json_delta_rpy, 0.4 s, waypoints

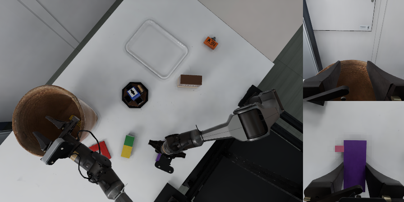R 186 134 19, -10 28 -96, 95 31 0, 42. L 579 287 313, 100 6 1, 6 -100 -1, 59. Camera 335 44 938, 5 -6 -100, -77 -64 0

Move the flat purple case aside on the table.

{"right": {"position": {"x": -0.5, "y": 2.0, "z": 4.9}, "rotation": {"roll": 0.7, "pitch": -0.2, "yaw": 0.4}, "grip": 0.70}}
